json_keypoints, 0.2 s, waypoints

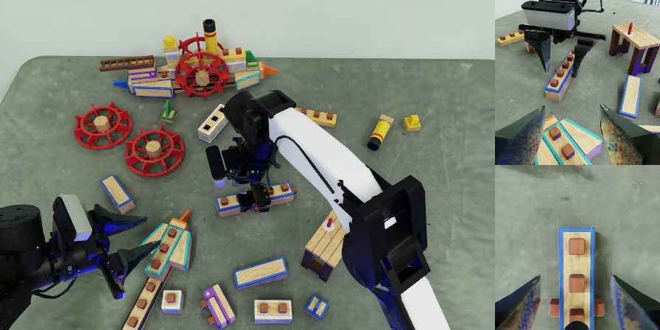R 407 6 46, -7 25 -97, 96 27 0, 57. L 274 151 147, 51 -77 -38, -83 -55 0, 45. Camera 5 -8 708, 58 0 -81, 1 -100 0
{"right": {"points": [415.5, -23.9, 161.4, 369.9, -4.2, 45.7, 443.7, 16.2, 45.4]}, "left": {"points": [213.1, 243.8, 193.5, 247.1, 133.3, 147.6, 301.5, 169.5, 147.3]}}

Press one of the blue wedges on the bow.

{"right": {"points": [414.7, -22.7, 155.6, 369.5, -2.3, 39.6, 444.5, 18.4, 40.1]}, "left": {"points": [213.2, 243.6, 193.7, 246.9, 132.9, 147.6, 302.1, 169.8, 147.4]}}
